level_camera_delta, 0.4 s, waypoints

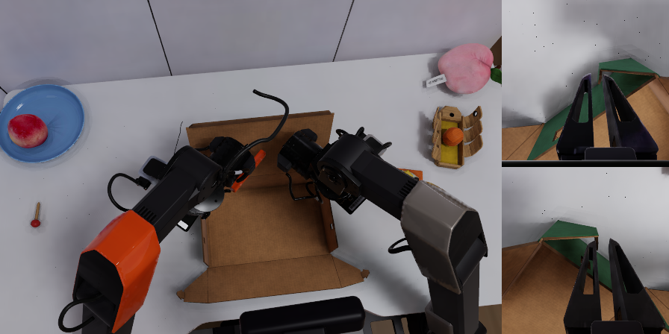R 178 778 241, 25 94 25, 70 0 -71, 10. L -127 774 209, -30 94 18, 53 1 85, 10. Camera 870, 0 94 34, 100 0 0

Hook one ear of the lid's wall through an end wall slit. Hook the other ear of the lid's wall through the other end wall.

R499468494495458495499 L504469495493542504501
